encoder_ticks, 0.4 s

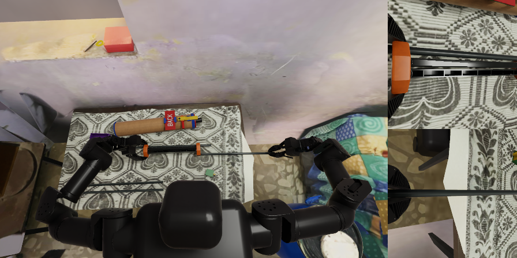R joints -35 -81 66 -69 -31 -31 67, 334 -445 33, 2 61 -79, 100 -3 0, 12. L joints -17 67 -32 -108 10 19 -65, 374 248 29, -1 -54 -84, -100 1 0, 68. Camera 72 -13 1153, 35 -1 -94, -4 -100 -1
1649,1131,2797,1259,1691,1696,2812,12,1858,2806,1683,814,2167,2263,1306,68

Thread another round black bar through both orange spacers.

1649,1131,2797,1260,1691,1696,2813,0,1849,2793,1674,794,2158,2291,1310,52
